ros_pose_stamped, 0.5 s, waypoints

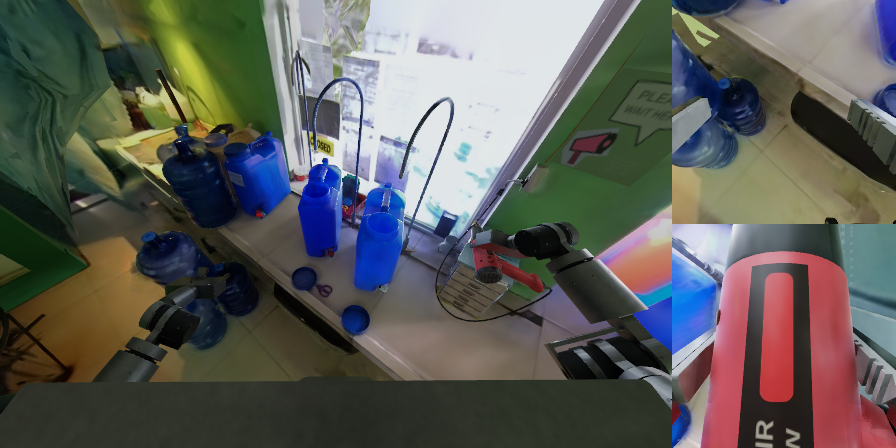R 579 -532 324, 51 3 -86, -23 -96 -18, 59. L 511 437 258, 75 2 -66, 1 -100 -2, 78. Base. Camera 79 1 992, 68 0 -73, -1 -100 0
right_pose: {position: {x: 0.5790, y: -0.5318, z: 0.3242}, orientation: {x: -0.955, y: 0.137, z: -0.258, w: 0.055}}
right_gripper: {position: 0.0589}
left_pose: {position: {x: 0.5107, y: 0.4365, z: 0.2575}, orientation: {x: -0.912, y: -0.001, z: -0.411, w: 0.010}}
left_gripper: {position: 0.0776}
base: {forward: 0.0000, left: 0.0000, turn_left: 0.000}

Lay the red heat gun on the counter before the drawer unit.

right_pose: {position: {x: 0.5169, y: -0.4653, z: 0.3623}, orientation: {x: -0.958, y: 0.098, z: -0.264, w: 0.045}}
right_gripper: {position: 0.0180}
left_pose: {position: {x: 0.5106, y: 0.4365, z: 0.2576}, orientation: {x: -0.912, y: 0.000, z: -0.411, w: 0.010}}
base: {forward: -0.0001, left: -0.0001, turn_left: 0.000}
